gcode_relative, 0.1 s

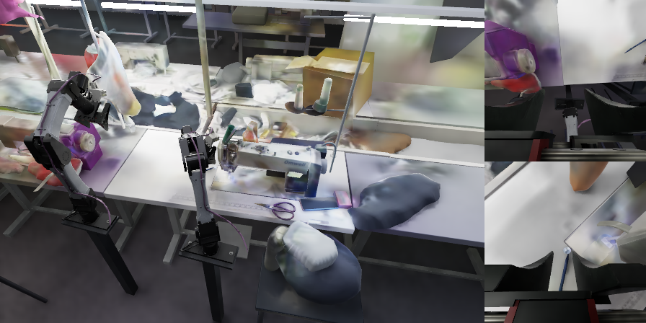R 469 -120 56, 60 -50 -62, -63 -78 2, 41. L 274 329 316, 49 1 -87, 4 -100 0, 87. Camera -550 -563 1044, 71 20 -67, 27 -96 0

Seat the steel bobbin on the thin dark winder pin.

T1 G91 G1 X-2.8 Y-1.1 Z-1.5 A-0.3 B0.0 C-1.8 S41.5
